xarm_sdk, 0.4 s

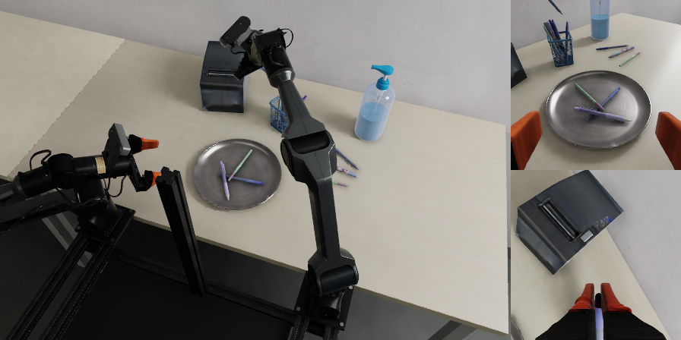R 469 55 288, 62 39 -68, 78 -45 44, 8. L 127 177 190, 68 -66 -32, -70 -71 -3, 98. Camera -398 -278 1019, 56 21 -80, 36 -93 0
right.set_servo_cartesian([469.1, 55.0, 287.5, 147.0, -35.5, 80.7])
right.set_gripper_position(64)
left.set_servo_cartesian([127.3, 177.3, 190.2, -174.5, -71.6, -49.8])
left.set_gripper_position(838)

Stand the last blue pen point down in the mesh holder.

right.set_servo_cartesian([536.3, 2.2, 296.9, 174.7, -58.3, 35.1])
right.set_gripper_position(0)
left.set_gripper_position(850)
